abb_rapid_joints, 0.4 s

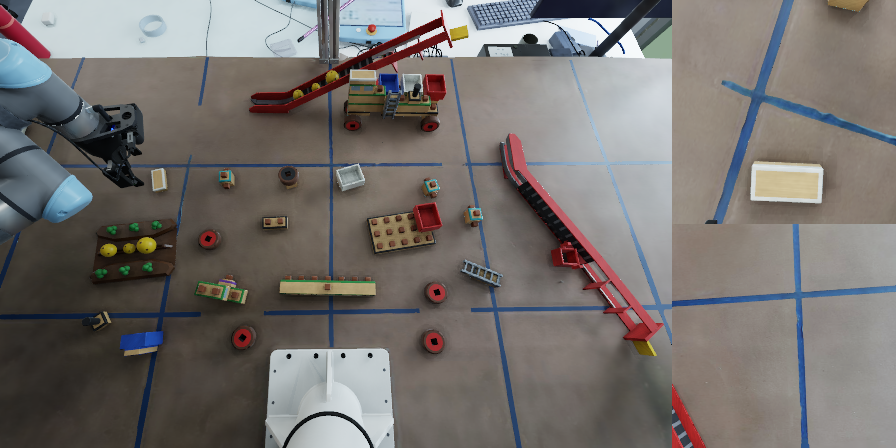R joints 91 -98 97 -89 139 2, 435 -814 213, 0 10 -100, -4 -99 -10, 88. L joints -55 -107 -86 -108 -125 30, 551 472 70, 0 0 -100, -97 -24 0, 88. Camera 184 -5 699, 32 -2 -95, -3 -100 1
T_ROB_R: MoveAbsJ [91.0,-97.6,97.1,-88.8,139.2,2.1], vmax, fine, tool0;
T_ROB_R: g_MoveTo 87.6;
T_ROB_L: MoveAbsJ [-55.4,-106.8,-86.5,-107.9,-125.5,29.5], vmax, fine, tool0;
T_ROB_L: g_MoveTo 87.6;

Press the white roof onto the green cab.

T_ROB_L: MoveAbsJ [-52.3,-109.5,-78.2,-115.1,-123.9,26.8], vmax, fine, tool0;
